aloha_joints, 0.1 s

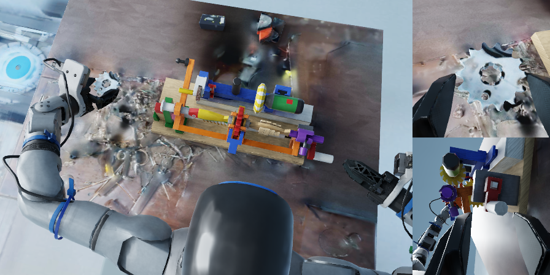R joints -12 -61 5 28 84 66 67, 244 -215 83, 50 86 -14, 8 -21 -97, 38. L joints -42 92 -60 31 -87 11 -41, 329 339 73, 75 -33 -58, -30 -94 15, 64. Camera -1 41 859, 31 6 -95, 19 -98 0
[-0.738, 1.613, -1.051, 0.534, -1.525, 0.187, -0.717, 0.78, -0.217, -1.065, 0.084, 0.491, 1.462, 1.159, 1.169, 0.46]

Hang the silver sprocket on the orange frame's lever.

[-0.911, 1.503, -1.041, 0.682, -1.457, 0.383, -0.826, 0.59, -0.122, -1.092, -0.009, 0.342, 1.480, 1.052, 1.072, 0.47]
